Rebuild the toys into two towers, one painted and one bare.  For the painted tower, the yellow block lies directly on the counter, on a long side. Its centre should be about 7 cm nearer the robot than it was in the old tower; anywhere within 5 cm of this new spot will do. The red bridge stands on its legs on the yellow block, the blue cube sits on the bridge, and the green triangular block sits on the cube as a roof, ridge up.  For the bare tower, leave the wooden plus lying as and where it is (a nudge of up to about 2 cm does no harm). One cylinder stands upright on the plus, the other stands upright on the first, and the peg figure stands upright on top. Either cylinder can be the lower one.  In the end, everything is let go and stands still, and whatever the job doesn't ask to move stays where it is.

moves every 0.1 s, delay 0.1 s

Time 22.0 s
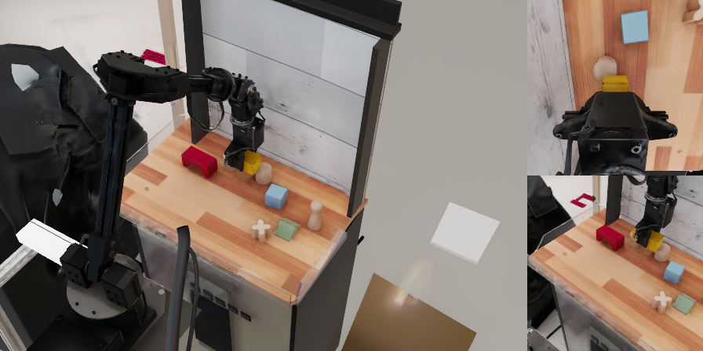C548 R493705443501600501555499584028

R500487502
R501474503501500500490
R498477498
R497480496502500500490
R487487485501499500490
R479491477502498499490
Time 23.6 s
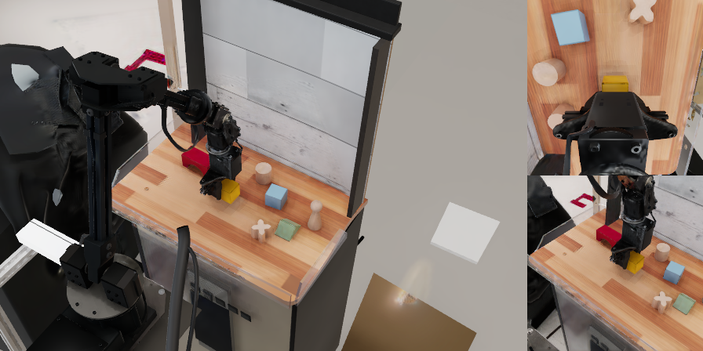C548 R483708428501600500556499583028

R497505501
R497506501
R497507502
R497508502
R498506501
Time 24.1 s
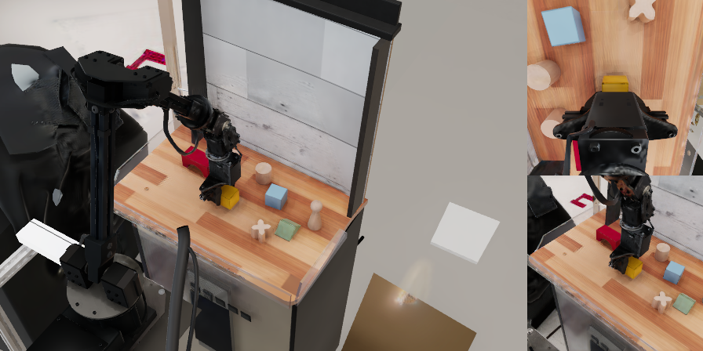C548 R483711428501600501556499583028

R497503501
R497500502
R498500502
R498500502
R497500502
R498500502
hold
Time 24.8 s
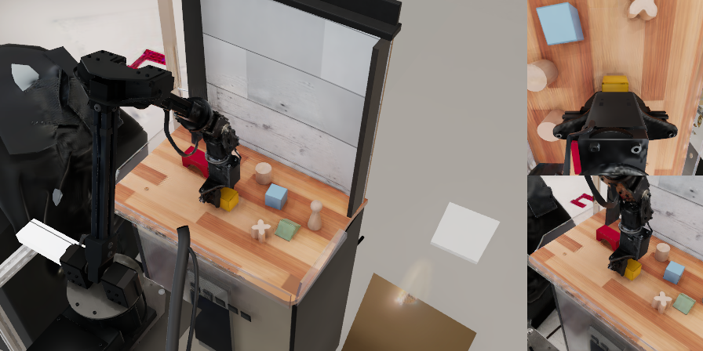C548 R483712428500600501556499583028

hold
hold
R500499500500500500523
R500499500500500500523
R500485503501500500515
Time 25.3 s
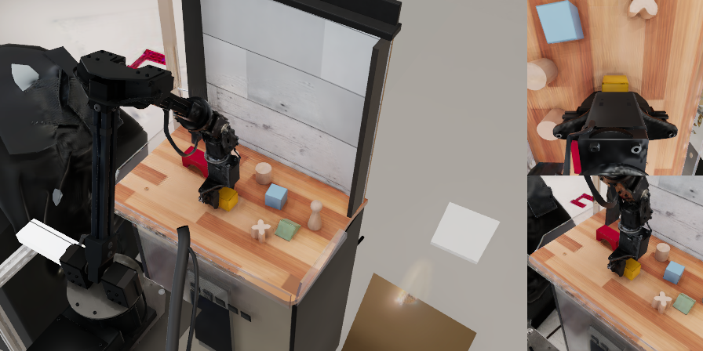C548 R483712428500600501556499583041

R501470505
R500467508501500499500
R500470510502499497500
R492481519500499498500
R486491528
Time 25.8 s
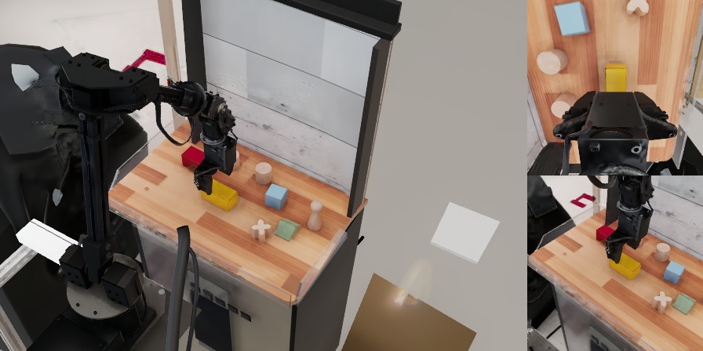C548 R480701432499600501557499582049

R490496520499498499500
R491503515
R492504516
R492504517
R493504513
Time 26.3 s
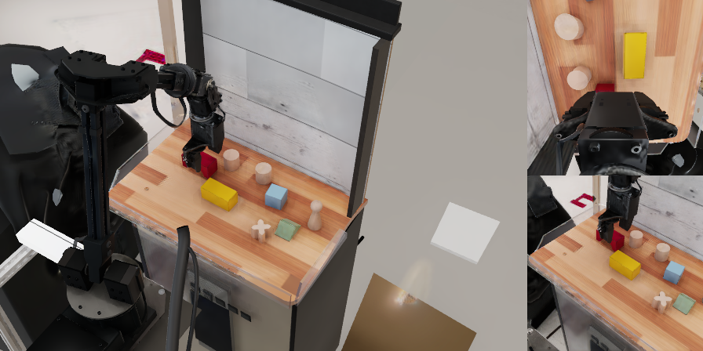C548 R475701441499600501557499582049

R495503510499500499500
R496502508
R497502506
R499503505
R499504505500501499500
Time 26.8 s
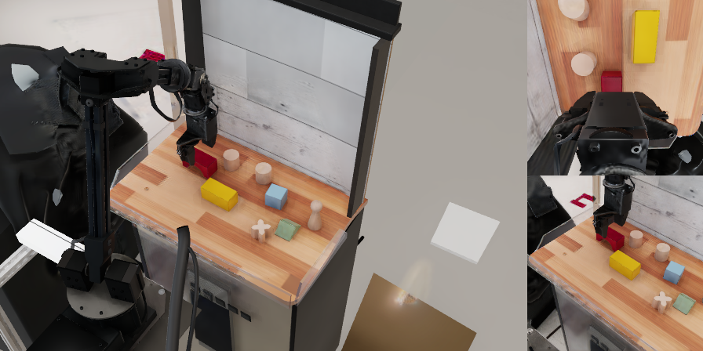C548 R472703446500600501557499582049

R499504505
R499503505501500500500
R500502503
R501500502
R502499501
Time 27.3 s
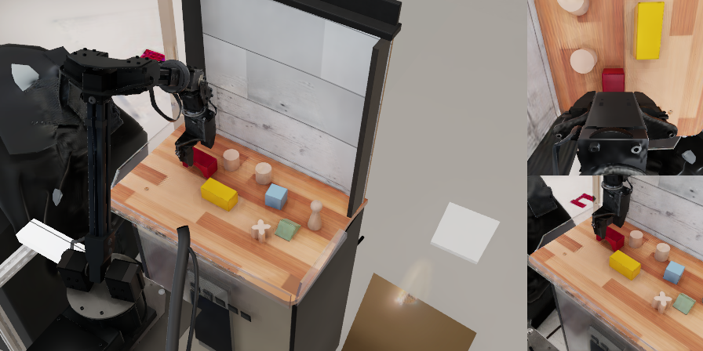C548 R472704447499600501558500582049

R502499501
R502499501
R501499501
hold
R501506500
R500511499499500500500
R500513497
R500511497
R500509497
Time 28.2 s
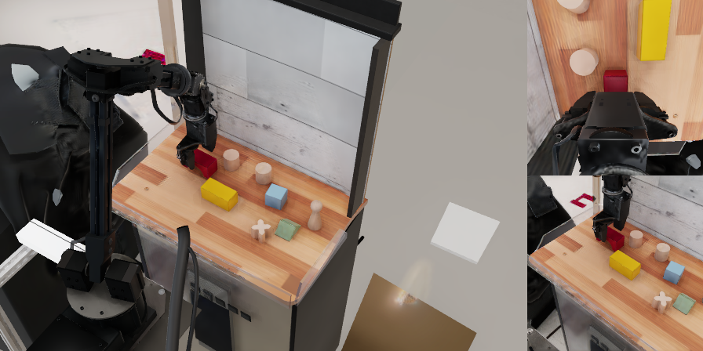C548 R472708448500600501558499582049

R500508497
R499509496498501500500
R499509496
R500507497
R500504497
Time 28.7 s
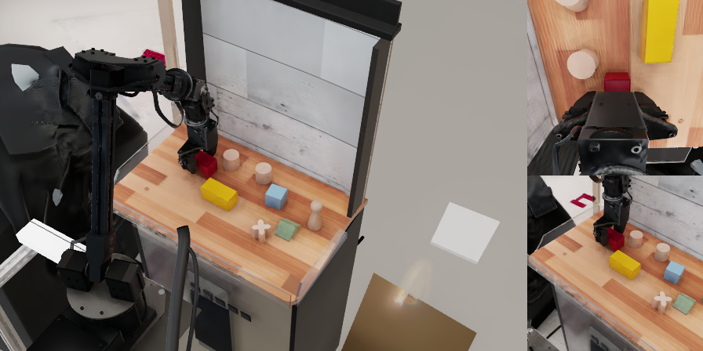C548 R472711448500600501558499582049

R499502497
R499501498
R499501497
R499501497
R500501498
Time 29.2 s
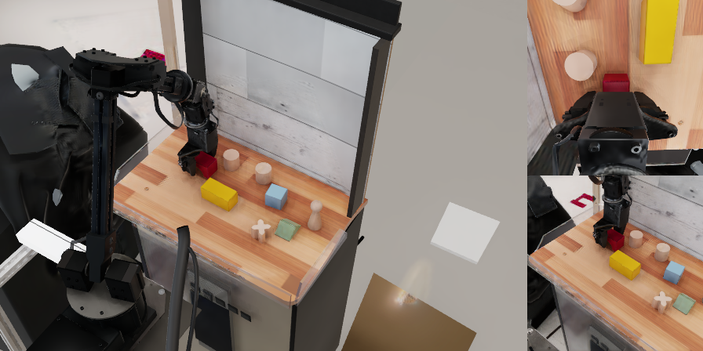C548 R472712448500600501558499581049

hold
hold
R500500499500500500470
R500500500500500500470
R500500500500500500483
R500500500500500500491
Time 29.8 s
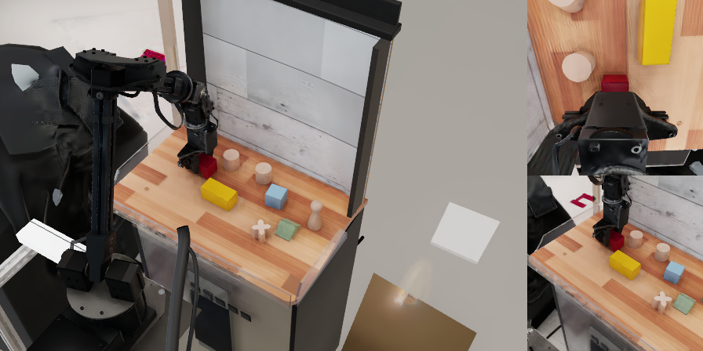C548 R472712448500600500558500581029

R500500500500500500491
R500500500500500500491
R500487502501500500490
R500474505
R504466501502501500490
R507463497503503500490
R510472490501501500490
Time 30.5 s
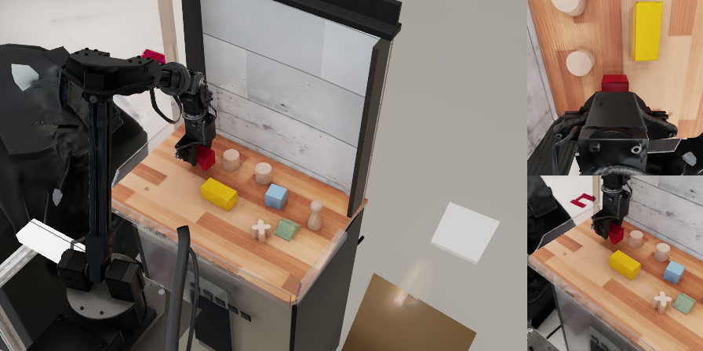C548 R472704447499600500558501581029

R511483483499498499490
R516492477
R518498474500500498490
R515498482
R512501486
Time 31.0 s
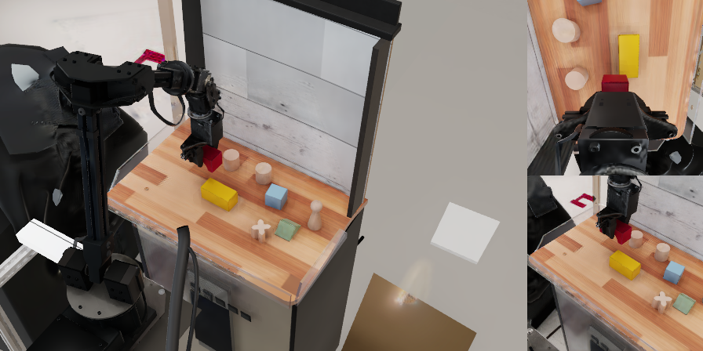C548 R476698438500600500559500581029

R511503486
R511503485
R510502488
R508502491
R507501492
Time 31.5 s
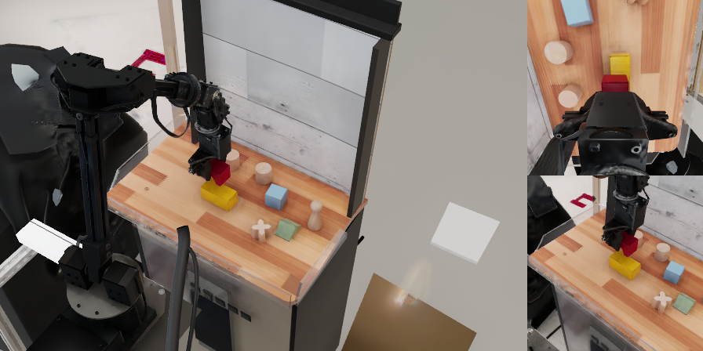C548 R479700432500600500559500581029

R507501493
R507501493
R507501492
R506500493
R505499496
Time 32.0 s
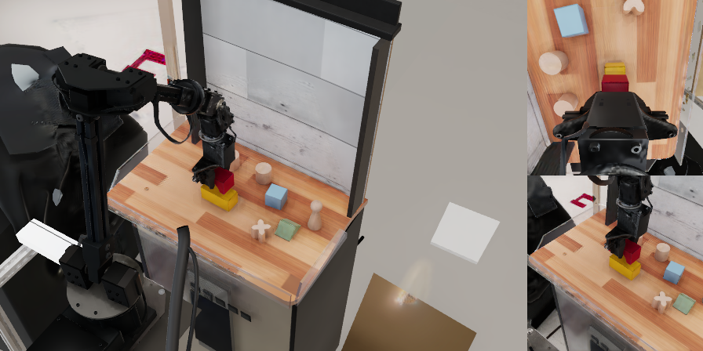C548 R481702429500600500559500581029

R504499499
R504499499
R504498499
R503499499
hold
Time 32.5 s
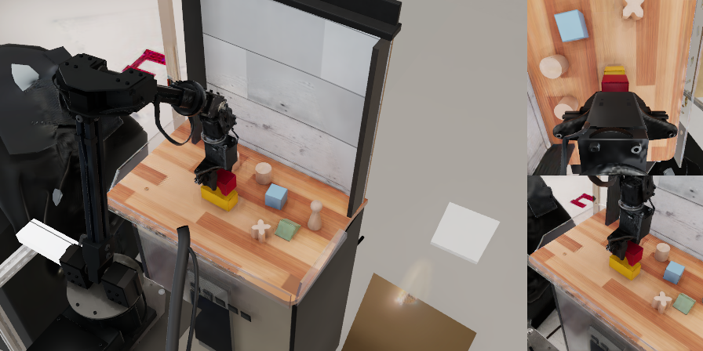C548 R482702429501600500559499581029

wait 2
R500503500
R499505500500500501490
R498508499
R498508499
R498509499499501502490
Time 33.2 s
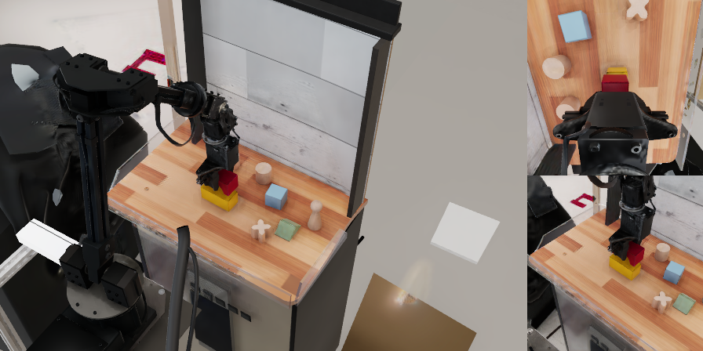C548 R483703429502600502558498581029

R498506499
R498504499
R499502500
R499502500
R499502499
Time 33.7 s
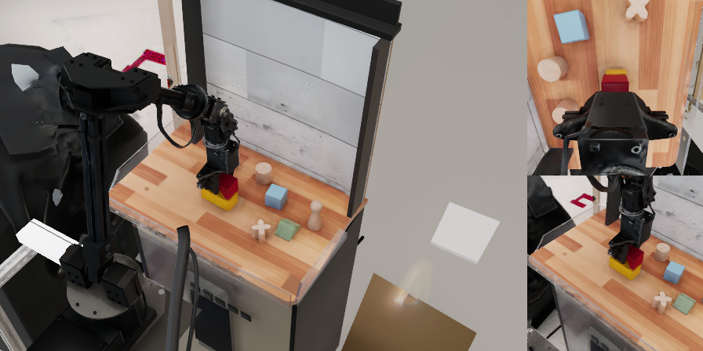C548 R483704428501600501558499582029

R499502499
R499501500
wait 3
R499500500500500500522
R499499500500500500522
R500485502501500500515
R500470504
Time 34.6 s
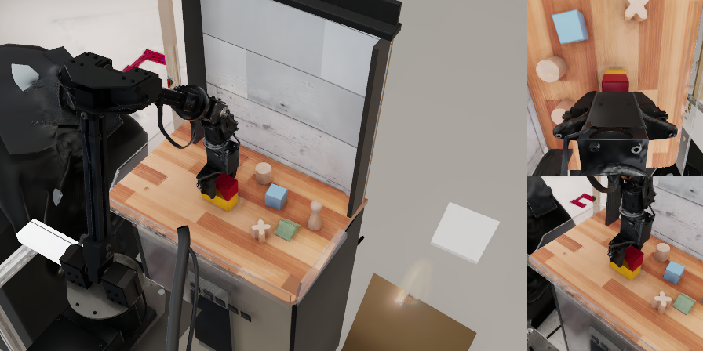C548 R482704428500600500558500581049

R504468504
R508472505503499499500
R517484500501497499500
R526490497499496499500
R533497496499497499500
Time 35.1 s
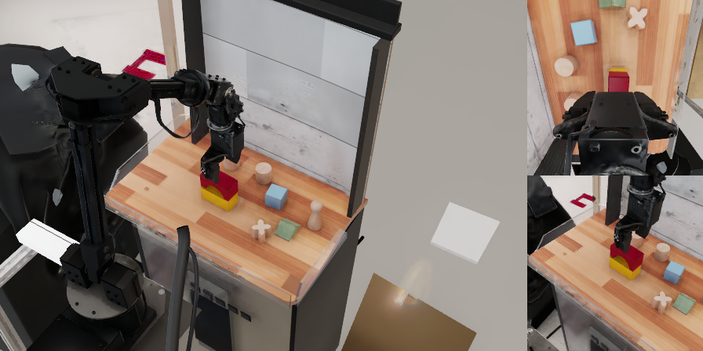C548 R486694428500600501555500584050

R537503496499497499500
R532505495499498500500
R528508496499498499500
R525510498500497499500
R521510499
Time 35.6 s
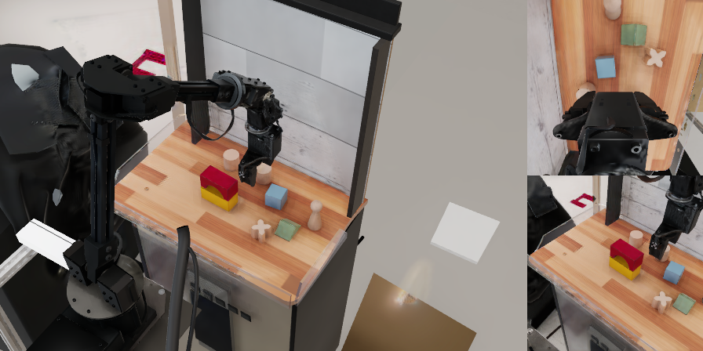C548 R500696427499600501549500587050

R516506499500499498500
R510507500
R506509501500499499500
R505509501
R505507500500498500500
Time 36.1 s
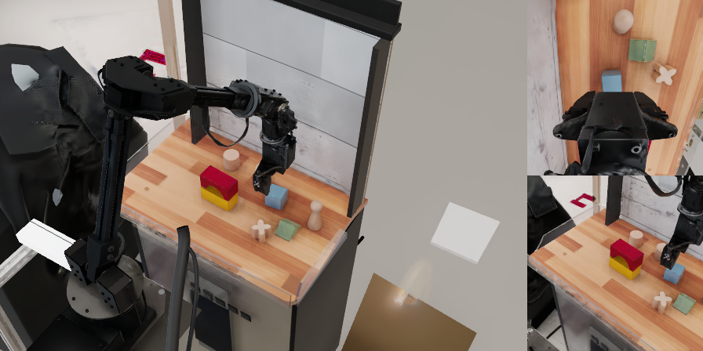C548 R505701427499600500548500588050

R506505500
R506506500
R505506501
R504505501
R503501501
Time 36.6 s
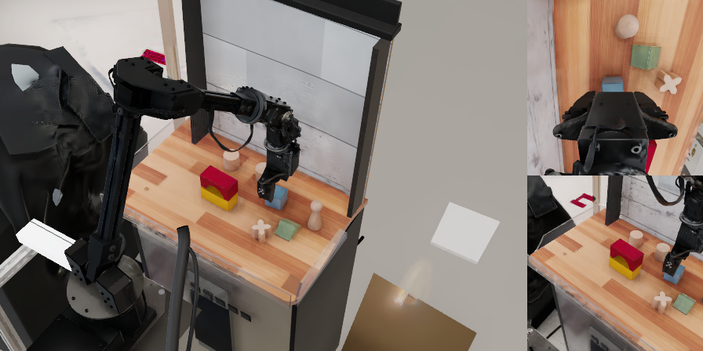C548 R507704427499600500546500589050

R503499501
R503498501
R503499500
R503499500
R502498501
R502499501
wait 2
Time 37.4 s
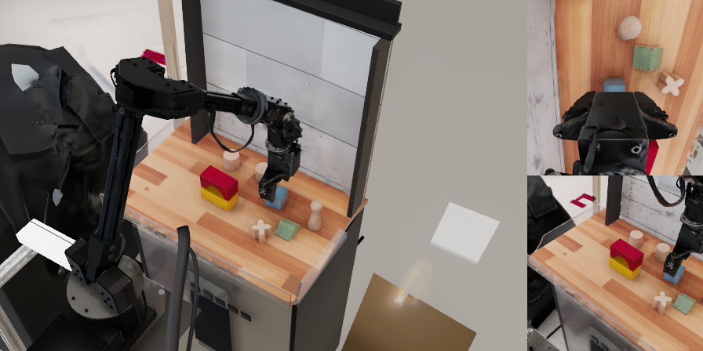C548 R507705427500600500546500589050

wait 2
R499507499
R499512498
R498513497
R497511498
R497510497
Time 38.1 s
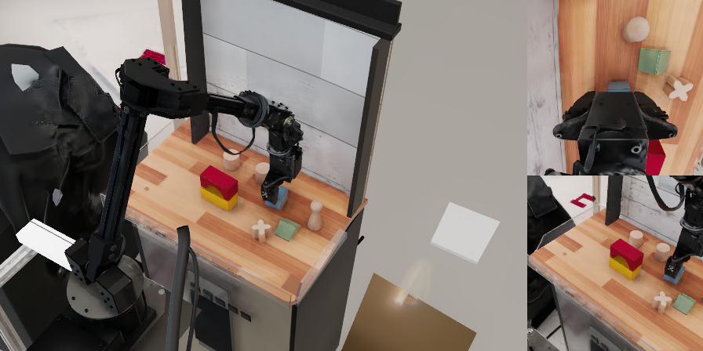C548 R508707428502600502546497589050

R497509497
R497509497499499502500
R498509497
R498508497
R498504498
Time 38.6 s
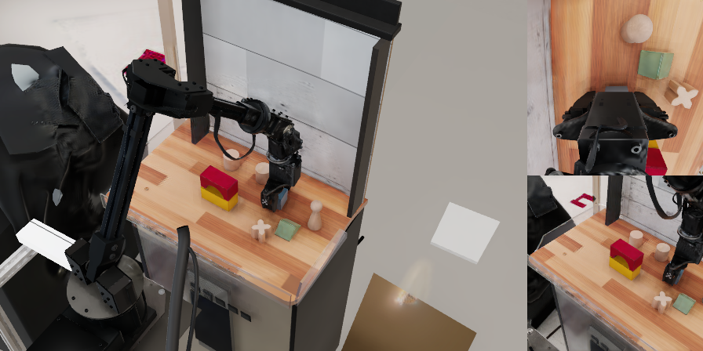C548 R508711427501600501545499589050

R497502499
R498501499
R498501498
R498501499
R498501499
R498501499
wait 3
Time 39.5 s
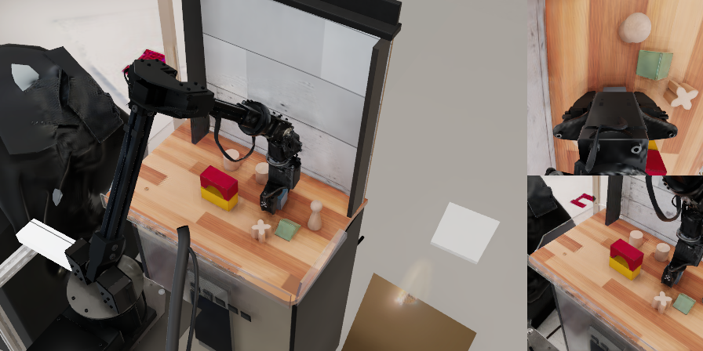C548 R508712427500600501545499589050

hold
R500500500500500500470
R500500500500500500470
R500500500500500500482
R500500500500500500492
R500500500500500500492
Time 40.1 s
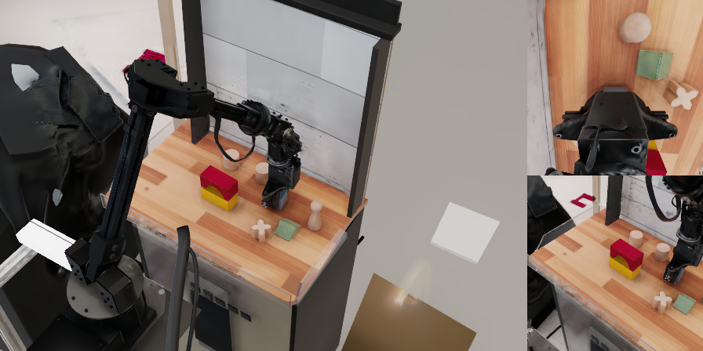C548 R508712427500600501545499589028

R500500500500500500492
R501487502
R502475504501500499490
R502472504502494499490
R502472503502487499490
R499476504501484499490
R496478505501483499490
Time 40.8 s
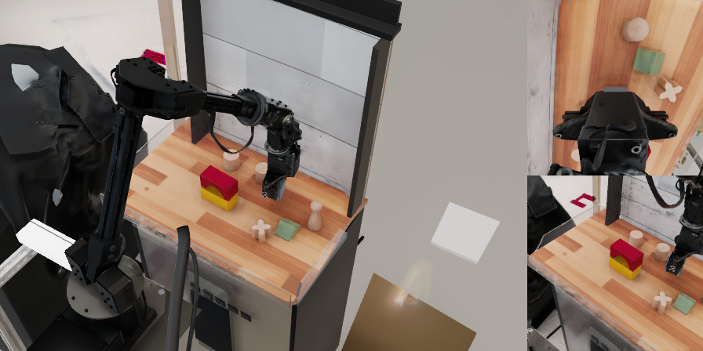C548 R507704426499600500533500594028

R495479505501481499490
R495480504502482499490
R492483502500481499490
R489485499498480498490
R486487499499480498490
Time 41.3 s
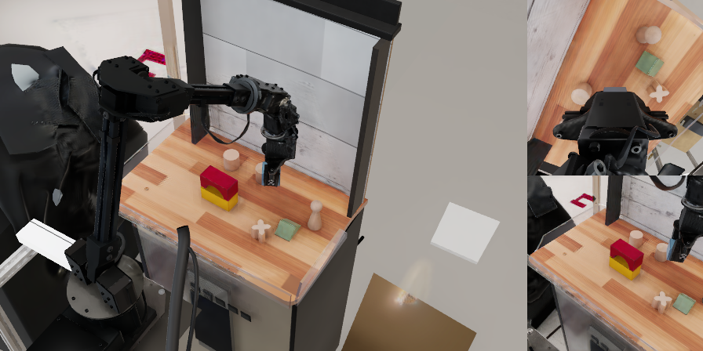C548 R505696427499600501502499600028

R484487502500481499490
R483491501499481499490
R483493502499480499490
R483495503500480499490
R484496504501480498490
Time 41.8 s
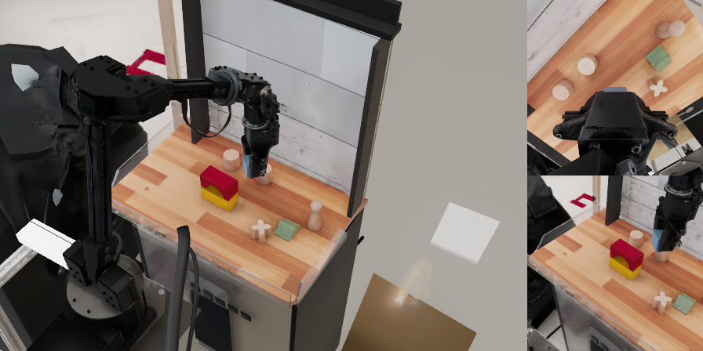C548 R498692427499600501469498595028

R483498503500481498490
R483498503500481498490
R483499503500480498490
R484499503500481498490
R490499502500488498490
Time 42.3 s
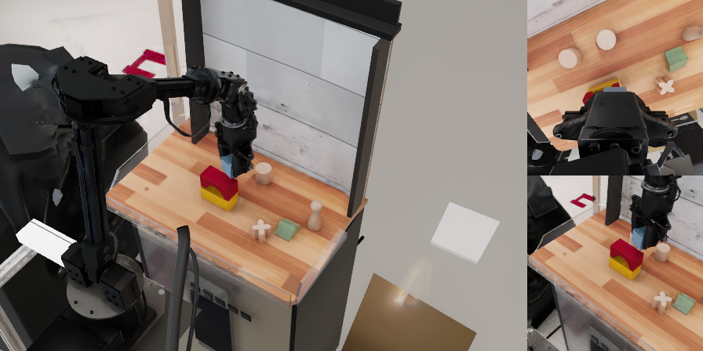C548 R490692428498600501440498580028

R491500502500489498490
R491500502500487498490
R491500502500488499490
R494500502500491499490
R496501501500494499490
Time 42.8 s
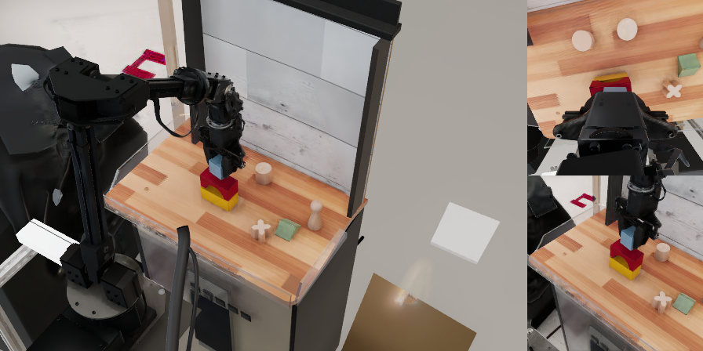C548 R486693429498600500426499567028

R495503501500494499490
R495505501500494500490
R495505502500494500490
R497502501500497500490
R498500501
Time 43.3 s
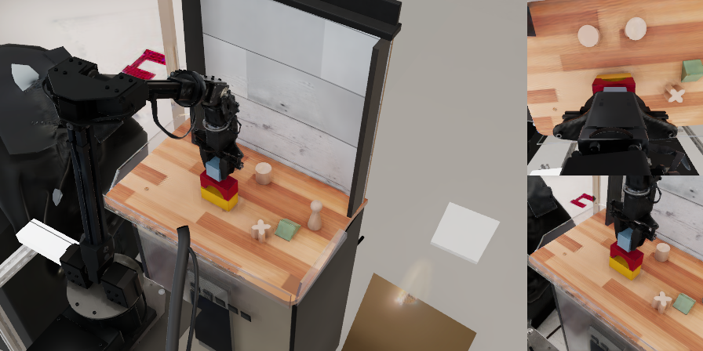C548 R484695429499600501421499561028

hold
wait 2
R499503501
R499506501
R500508500
R500507500
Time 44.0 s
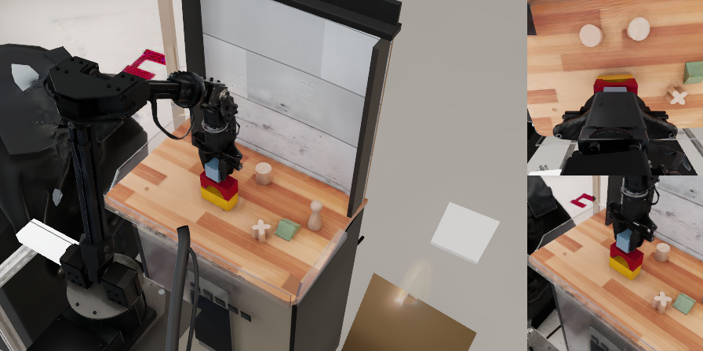C548 R484696429499600501420499560028

R500504500
R500501500
hold
hold
R500500500500499500523
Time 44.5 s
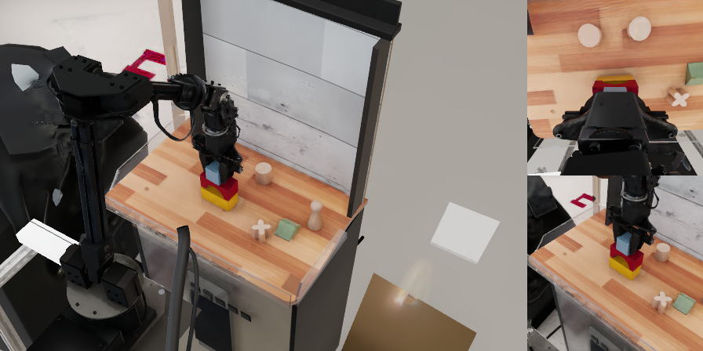C548 R484698429499600501420499560028

R500500500500499500523
R500485502501500500515
R500470503
R505469500501501499500
R510473499503502499500
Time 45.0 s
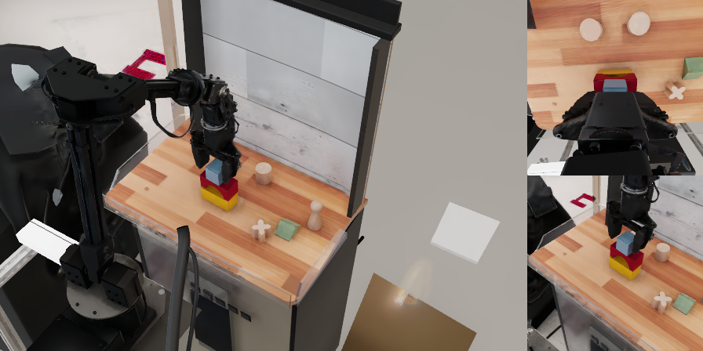C548 R483693428498600499420499559050

R517482493502503500500
R525488488501503500500
R532497484501504500500
R535503483501505499500
R535506482501505499500
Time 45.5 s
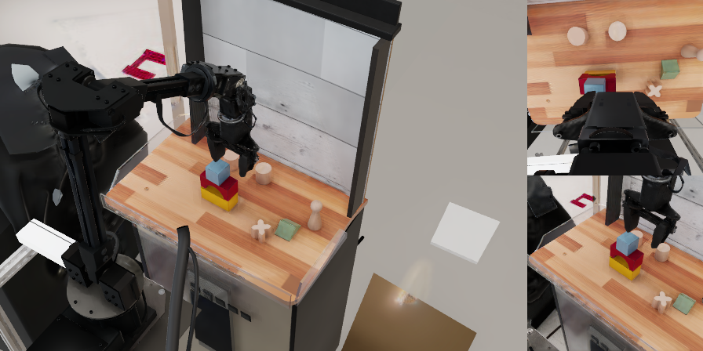C548 R492687424498600501420498560050

R535508482500504499500
R535511480499504499500
R532511481499503499500
R528516483499503499500
R524520486499503499500
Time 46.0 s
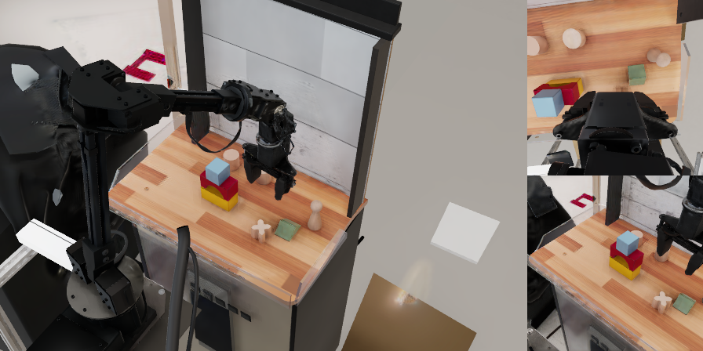C548 R506692416498600501422498563050

R518517489
R511515492500502500500
R507515495500502500500
R504514496
R503512496500502500500
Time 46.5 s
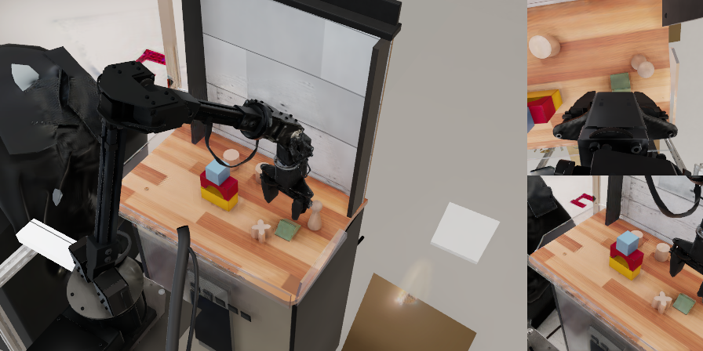C548 R512701414499600501424499565050

R503509496
R502509495
R502508496500502501500
R502507496
R502508496
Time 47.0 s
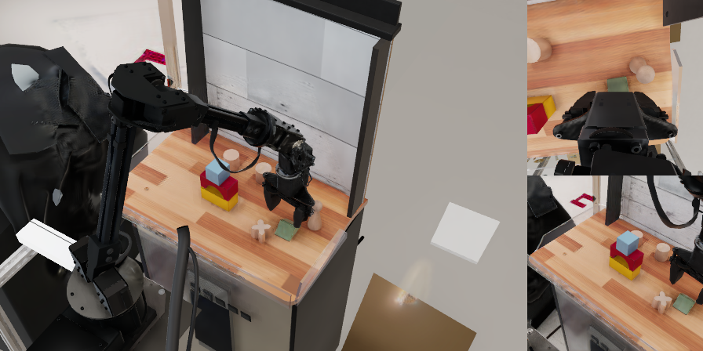C548 R513705413500600501424499565050

R502506496499502501500
R502503497
R502501497
R503500498
R503500498
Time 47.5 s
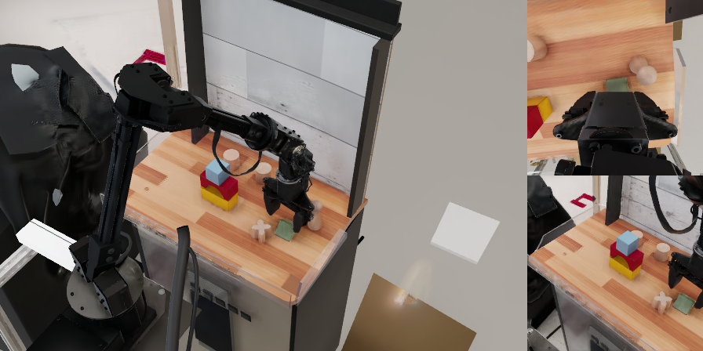C548 R513707413499600500425499566050

R502500497
R502499498
hold
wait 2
R500505500
R500509500
